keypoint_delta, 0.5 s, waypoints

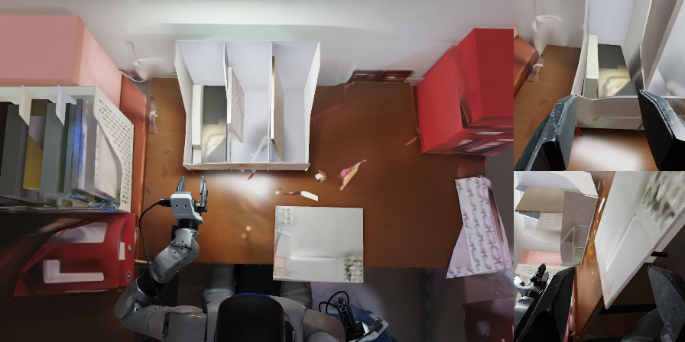R 219 1112 -130, -25 22 94, 25 96 -15, 57. L -161 1023 170, 4 25 97, 99 -11 -1, 45. Camera 1176, 0 98 19, 100 0 0

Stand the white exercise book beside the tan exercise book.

R483563507525461502493476514 L500500500505499500496500500
